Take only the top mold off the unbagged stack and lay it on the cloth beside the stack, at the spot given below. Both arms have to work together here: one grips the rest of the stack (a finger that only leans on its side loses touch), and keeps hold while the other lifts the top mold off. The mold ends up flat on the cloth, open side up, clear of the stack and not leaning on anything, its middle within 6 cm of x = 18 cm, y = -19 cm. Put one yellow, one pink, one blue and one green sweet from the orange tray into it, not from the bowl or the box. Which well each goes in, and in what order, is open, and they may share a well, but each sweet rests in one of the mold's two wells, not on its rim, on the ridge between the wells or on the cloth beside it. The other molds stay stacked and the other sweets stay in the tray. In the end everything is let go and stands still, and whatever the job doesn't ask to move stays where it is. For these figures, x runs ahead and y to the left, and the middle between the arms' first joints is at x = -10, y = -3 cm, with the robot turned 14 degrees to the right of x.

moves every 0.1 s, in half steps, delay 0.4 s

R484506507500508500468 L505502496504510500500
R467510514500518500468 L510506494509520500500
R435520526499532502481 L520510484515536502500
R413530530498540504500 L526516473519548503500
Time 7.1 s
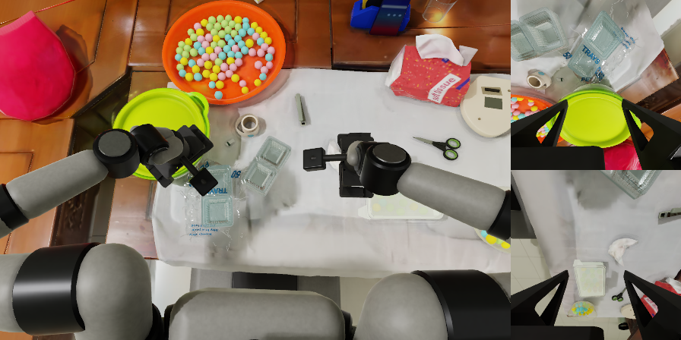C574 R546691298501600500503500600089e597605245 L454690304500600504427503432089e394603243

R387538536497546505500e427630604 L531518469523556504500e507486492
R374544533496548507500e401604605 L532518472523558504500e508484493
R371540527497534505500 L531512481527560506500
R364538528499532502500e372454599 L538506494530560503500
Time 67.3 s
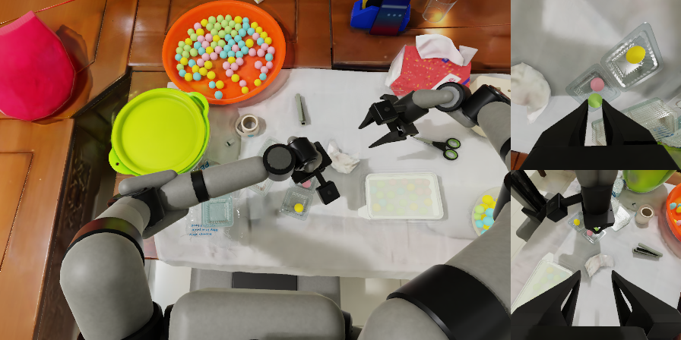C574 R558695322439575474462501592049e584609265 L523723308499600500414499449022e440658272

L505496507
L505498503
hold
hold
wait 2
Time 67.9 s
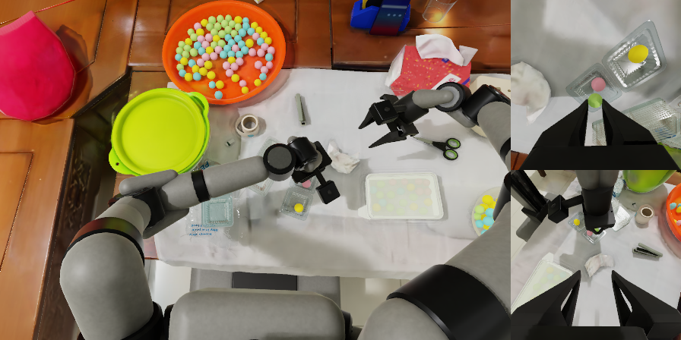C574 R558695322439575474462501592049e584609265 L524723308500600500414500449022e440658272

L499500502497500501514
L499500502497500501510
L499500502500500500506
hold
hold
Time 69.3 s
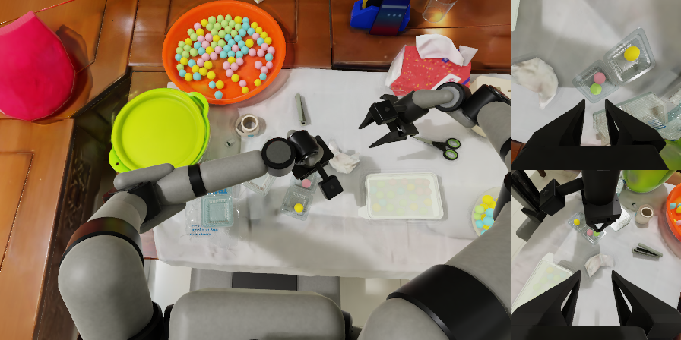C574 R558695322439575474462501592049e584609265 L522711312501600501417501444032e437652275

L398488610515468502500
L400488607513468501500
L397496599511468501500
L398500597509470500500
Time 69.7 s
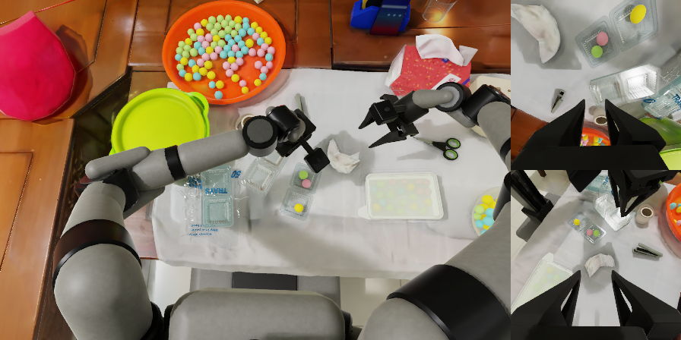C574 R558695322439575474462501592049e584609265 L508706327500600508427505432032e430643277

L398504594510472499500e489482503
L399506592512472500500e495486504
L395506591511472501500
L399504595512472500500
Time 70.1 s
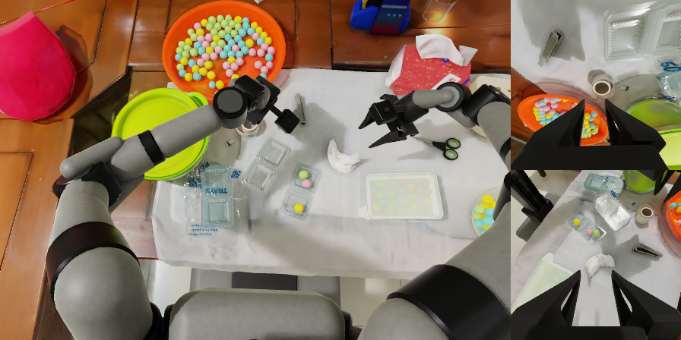C574 R558695322439575474462501592049e584609265 L491704346497599515442511419032e426638277

L409510587510476499500
L417510580512478500500
L432520556509482500500
L446530536507484499500
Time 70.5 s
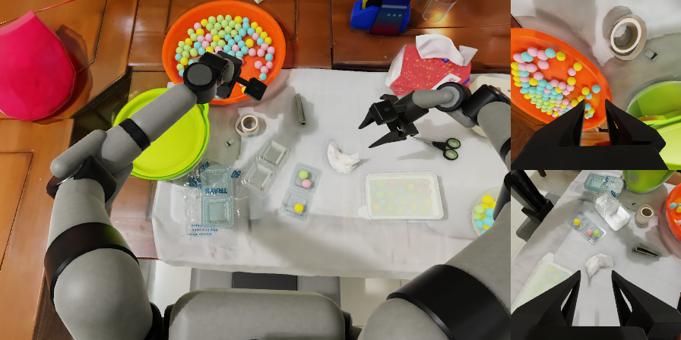C574 R558695322439575474462501592049e584609265 L466705367493597522463518409032e426636279

L468540517504490500500
L477548508503494499500
L493542505
L497532505
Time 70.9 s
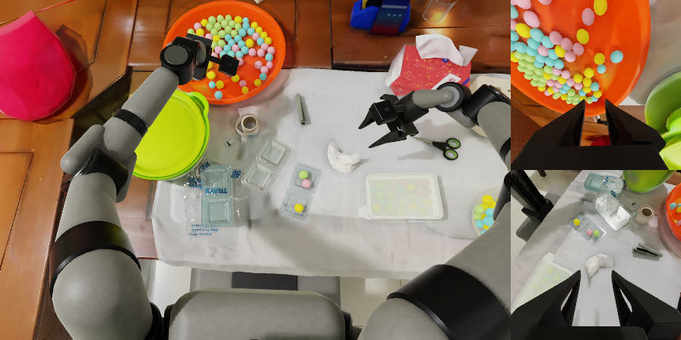C574 R558695322439575474462501592049e584609265 L452708379490596526476523406032e430637281

L503514506
L504504505
hold
hold
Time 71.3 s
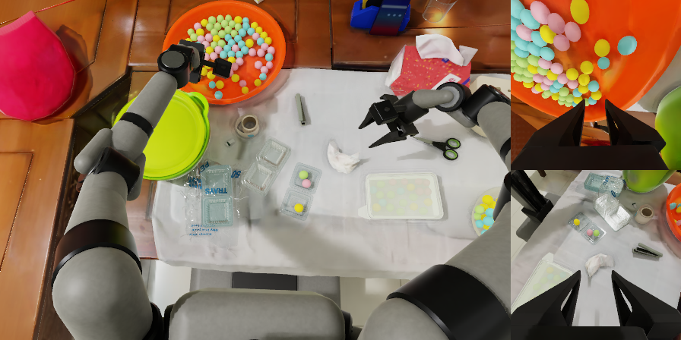C574 R558695322439575474462501592049e584609265 L447716381489596527480525405032e434640282

hold
hold
hold
hold
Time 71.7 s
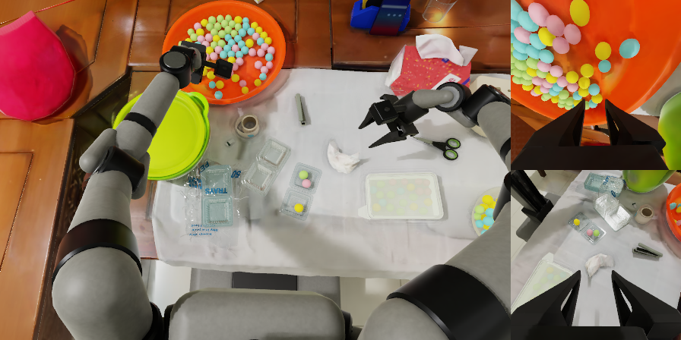C574 R558695322439575474462501592049e584609265 L448717381489596527480525405032e436640283

L522498489492496498500
L541494479485490494500
L561490472478486490500
L570488472477486487500
L553498483484490491500
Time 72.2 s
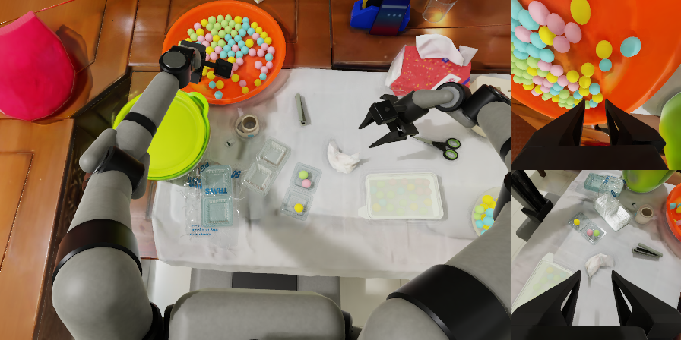C574 R558695322439575474462501592049e584609265 L448717381489596527480525405032e436640283

L529512493489494494500
L506512497495496497500
L496504498
hold
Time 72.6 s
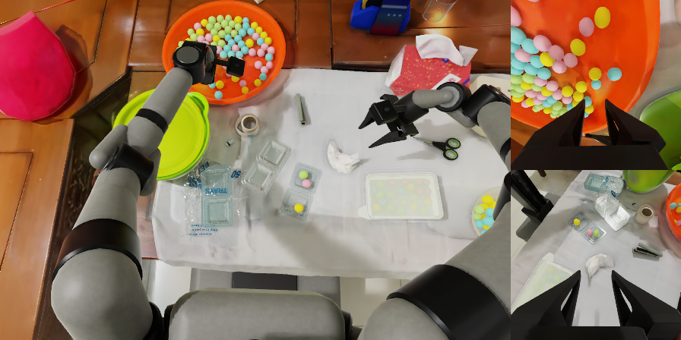C574 R558695322439575474462501592049e584609265 L460716377494599513488513402032e441640285

L502496501
hold
hold
hold
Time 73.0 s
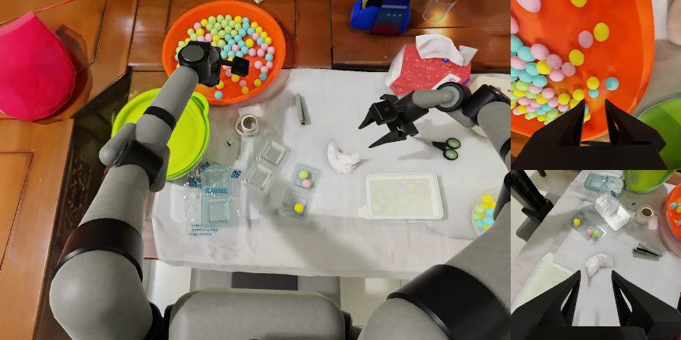C574 R558695322439575474462501592049e584609265 L460719376495599510492510401032e444639286

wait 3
L501510498
L501518498
L501524498
L499524502
L500526500
L504524497
L505520498
L504516500
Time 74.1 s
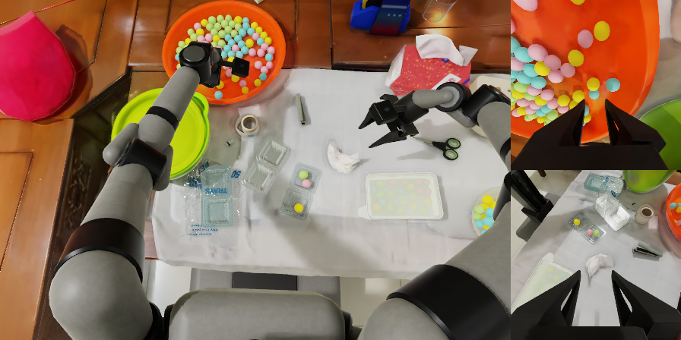C574 R558695322439575474462501592049e584609265 L460721376494599510491510401032e446639287

L501516498
L504516497
L502514496
L504512497
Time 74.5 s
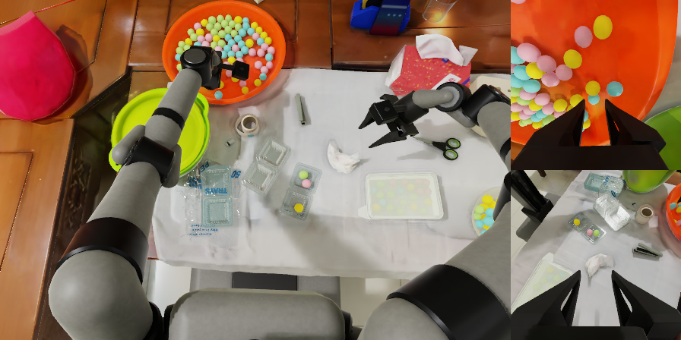C574 R558695322439575474462501592049e584609265 L459724376494599510491510401032e450640287

L503508499
L503506499
L503506499
L501506498
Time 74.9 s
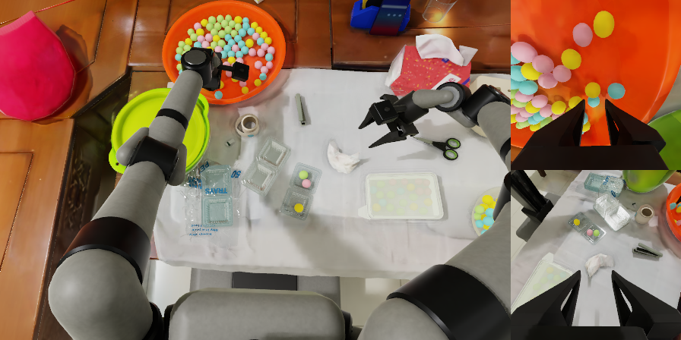C574 R558695322439575474462501592049e584609265 L459726376494599510491510401032e451640288

L503508495
L503506495
L498502499
hold
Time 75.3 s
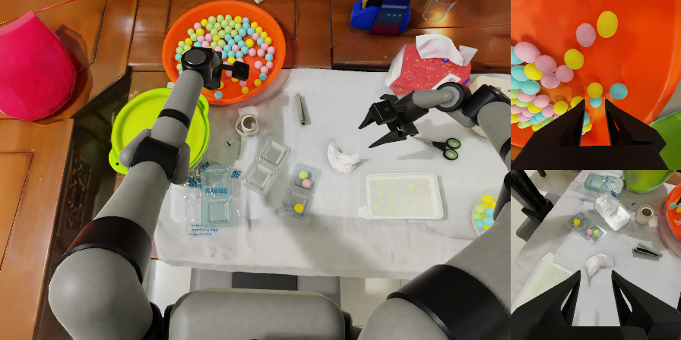C574 R558695322439575474462501592049e584609265 L460726377494599511491510401032e452641288

hold
hold
hold
L497500501498500499478
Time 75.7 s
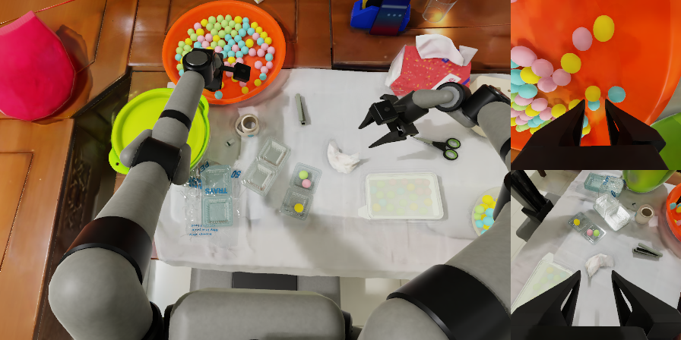C574 R558695322439575474462501592049e584609265 L460726376495599510491510401032e453641288

L498500499498500499478
L504502497500500500489
L505500498500500500492
L500500500498500499492
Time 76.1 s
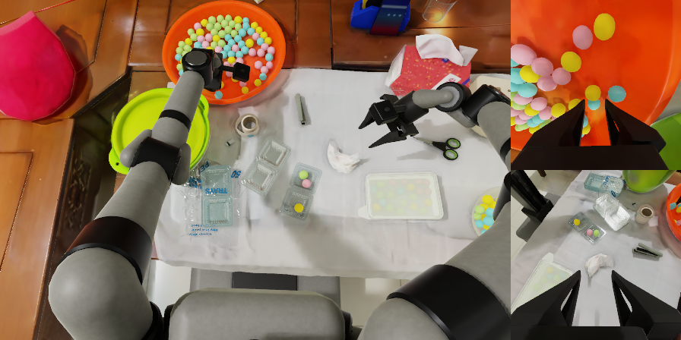C574 R558695322439575474462501592049e584609265 L460726377495599510491510401027e453641288

L498502499498500499492
L499496502500500500490
L499492506502500501490
L496490507
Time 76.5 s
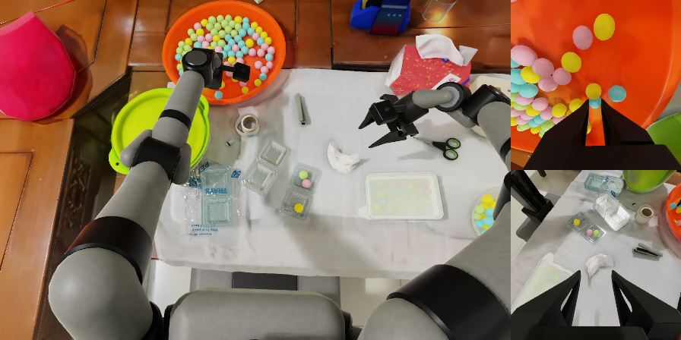C574 R558695322439575474462501592049e584609265 L460726377495599511491510401019e453641288

L497490505
L498488504
L497484505
L492480507
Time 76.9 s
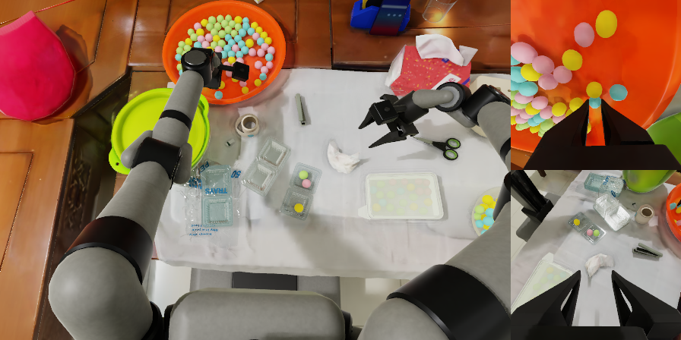C574 R558695322439575474462501592049e584609265 L460726377495599510491510401019e453641288

L490476506
L493474505
L492468510
L492462510
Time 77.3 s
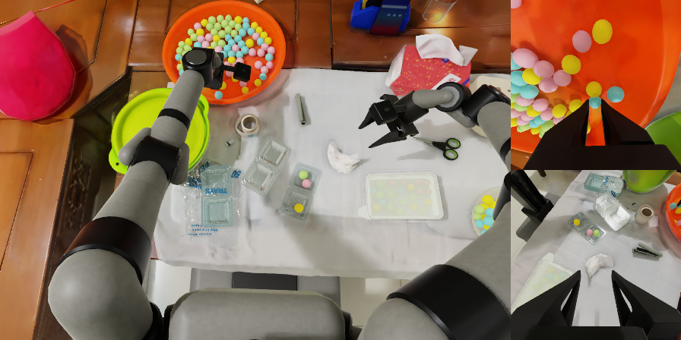C574 R558695322439575474462501592049e584609265 L461725376495599509490509401019e451639288

L494460506
L499452502502502501490
L503444499500504500490e459496491
L520434481500510500490
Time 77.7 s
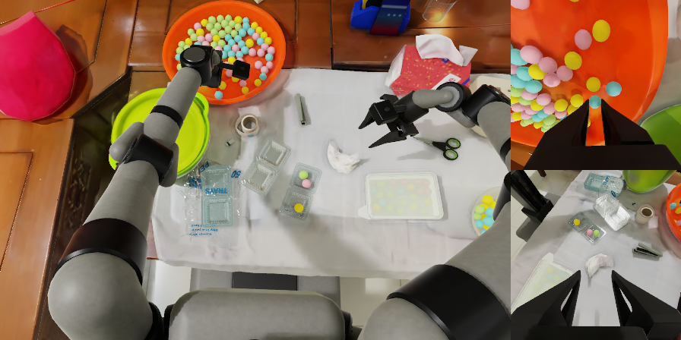C574 R558695322439575474462501592049e584609265 L460722376495599510491509401019e448638287

L530434462497514501490
L545458427495520502490
L552472410497522501490
L561482394497526501490
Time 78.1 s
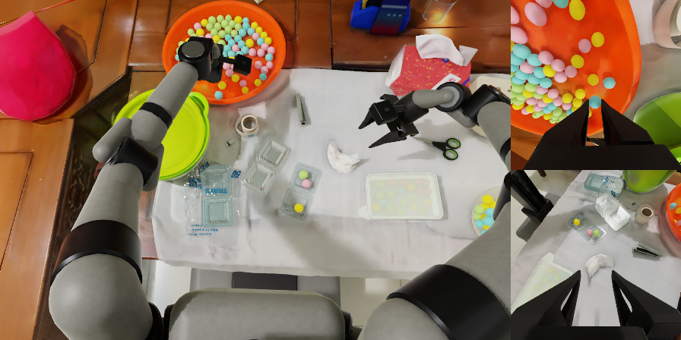C574 R558695322439575474462501592049e584609265 L463713375496599510487509401019e440636285

L561486390497526501490
L565490390497526501490
L569490392496526498490
L571492393498526499490e491478495
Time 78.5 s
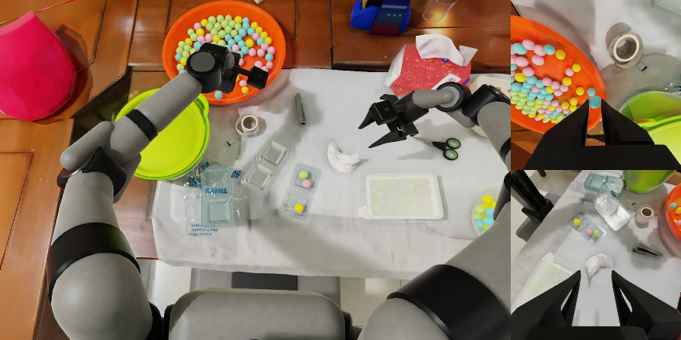C574 R558695322439575474462501592049e584609265 L475705359497600508472507404019e429635281

L570492395500526500490e502478501
L575494397500528500490
L580492405502528496490
L582498401502528496490
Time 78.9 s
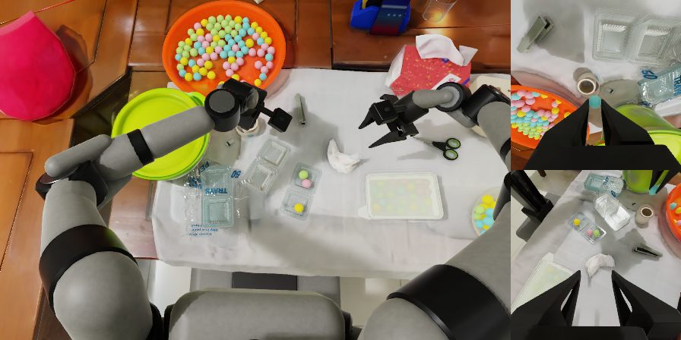C574 R558695322439575474462501592049e584609265 L491705331498600503452502412019e423633277

L585500396501528498490
L574508415501526498490
L568514430502524496490
L546532462502516496490e536516509
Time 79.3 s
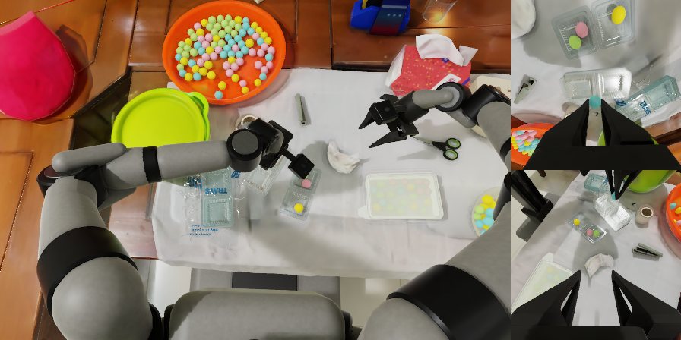C574 R558695322439575474462501592049e584609265 L503707310498600500438499422019e425633277

L530552475502512496490e529522502
L517550498502506496490
L512544500
L514532503
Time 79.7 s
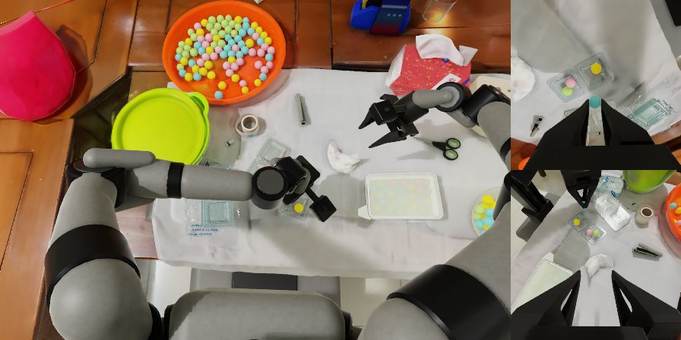C574 R558695322439575474462501592049e584609265 L517712290499600499424498435019e432637279

L511526506
L511512506
L510500508
L511494509504504497490
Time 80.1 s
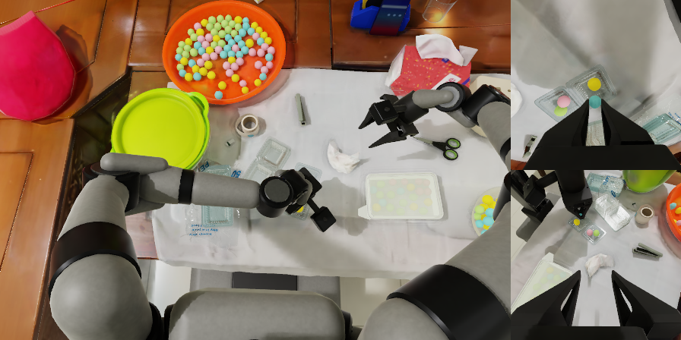C574 R558695322439575474462501592049e584609265 L517721289499600497424497435019e435640278

L510494510505502498490
L509494512
L508494511
L505496507
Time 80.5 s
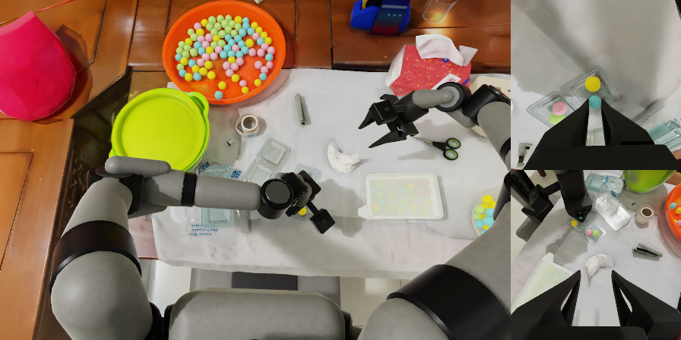C574 R558695322439575474462501592049e584609265 L517725289499600497424497436019e436642278

L503496506
L502496505
L501498503
hold
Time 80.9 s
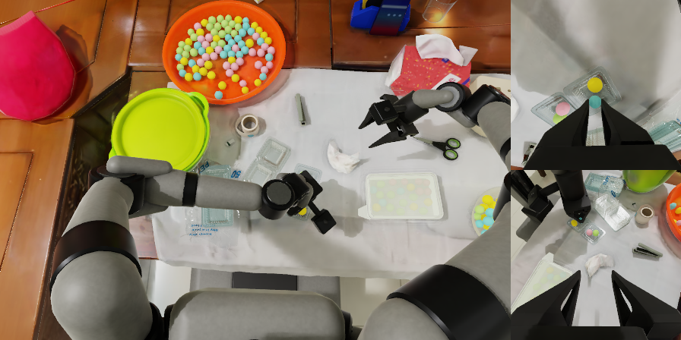C574 R558695322439575474462501592049e584609265 L518724289499600498423498437019e436643278

L502498501500500500514
L502498501500500500513
L500500500500502500511
hold
hold
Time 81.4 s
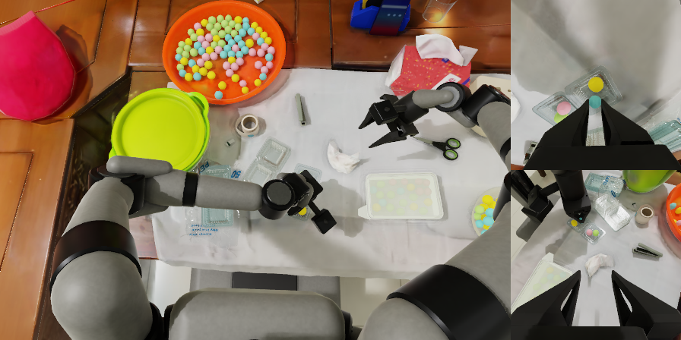C574 R558695322439575474462501592049e584609265 L518724289499600499423499437021e436643278

hold
hold
L500476500
L500452500
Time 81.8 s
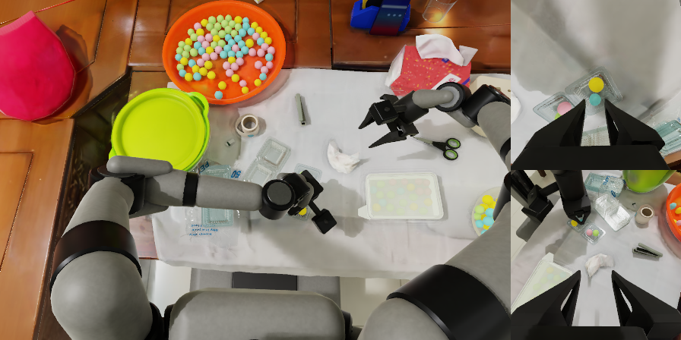C574 R558695322439575474462501592049e584609265 L518724289499600499422499437031e436642278

L489418517
L475400537
L455410560
L448432565
L454458550
L465474533
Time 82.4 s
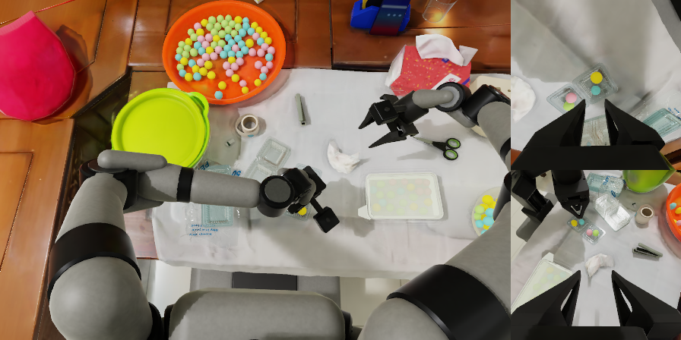C574 R558695322439575474462501592049e584609265 L518713291500600500422500438031e434637279

L483488511
L495494502e497484501
L498498495e499488502
hold
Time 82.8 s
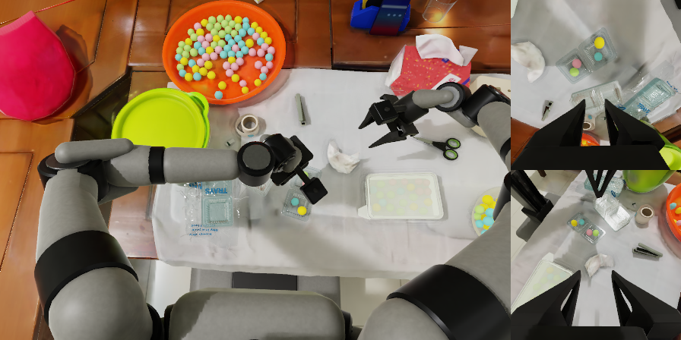C574 R558695322439575474462501592049e584609265 L509700303499600501423500437031e426627279

L501502494
L501502494
L500502496
L500502496
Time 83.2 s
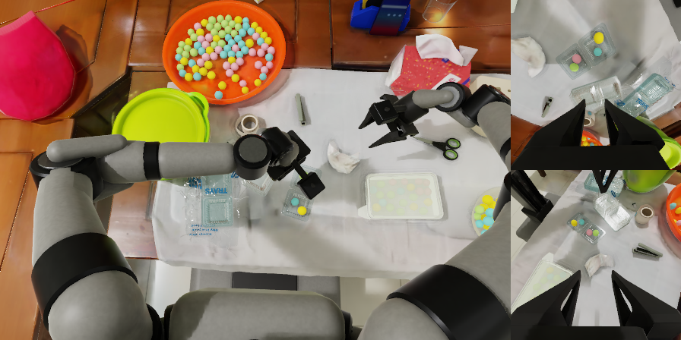C574 R558695322439575474462501592049e584609265 L509699304499600501423500437031e425625279

hold
hold
hold
hold
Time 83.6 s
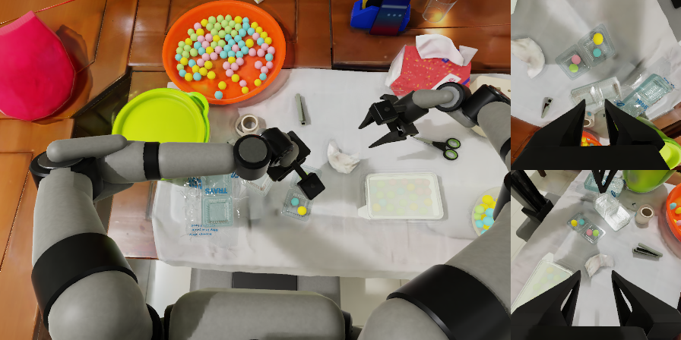C574 R558695322439575474462501592049e584609265 L509699304499600500423500437031e425625279

hold
hold
hold
hold
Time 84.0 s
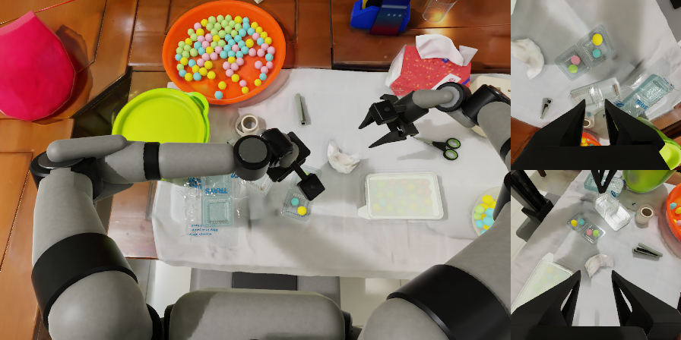C574 R558695322439575474462501592049e584609265 L508699303499600500422499437031e425625279

hold
hold
hold
hold
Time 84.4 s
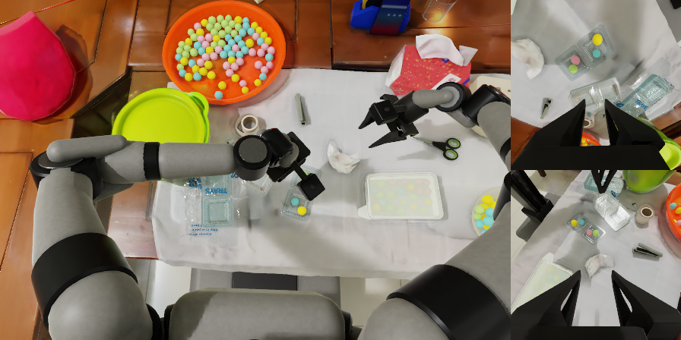C574 R558695322439575474462501592050e584609265 L509699303499600500422499437031e425625279

hold
hold
hold
hold
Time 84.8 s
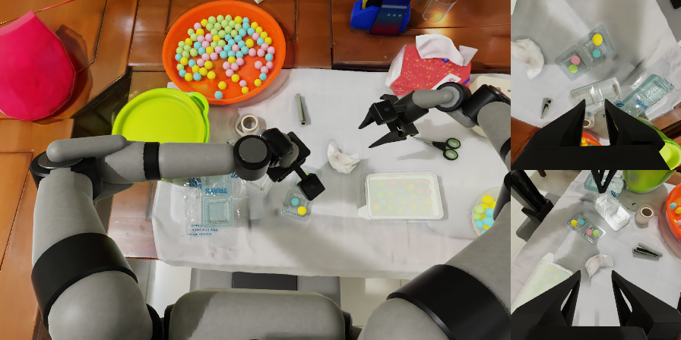C574 R558695322439575474462501592050e584609265 L509699303499600500422499437031e425625279

done
